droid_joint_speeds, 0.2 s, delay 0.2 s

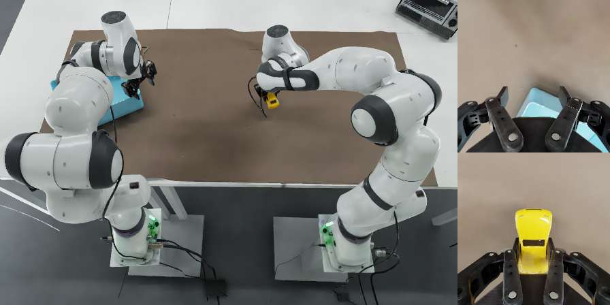R joints 11 13 19 -117 -8 128 16, 500 -111 69, -2 -3 -100, 36 -93 2, 42. L joints 11 -21 -18 -138 -8 119 127, 438 373 177, 0 0 -100, -82 58 0, 76. Camera -285 21 1152, 44 2 -90, 3 -100 -1

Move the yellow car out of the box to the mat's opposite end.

[-0.12, -0.11, -0.14, -0.13, 0.04, 0.04, 0.10, 0.98, 0.00, 0.00, 0.00, 0.00, 0.00, 0.00, 0.00, 0.14]
